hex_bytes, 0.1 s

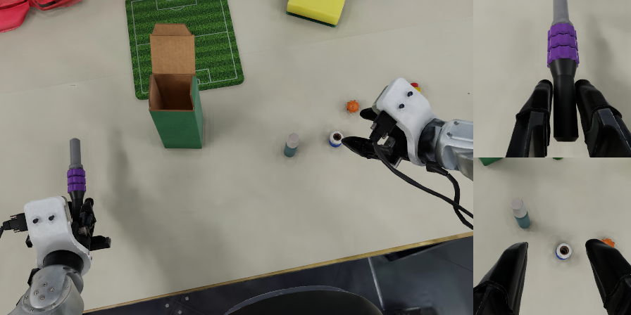R 176 562 254, -61 65 46, 59 -2 81, 48. L -238 622 155, -13 55 83, 99 -2 17, 16. Camera 672, 0 94 35, 100 0 0

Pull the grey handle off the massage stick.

84678680C8A47FF76969F8038687CE73E804873FFF
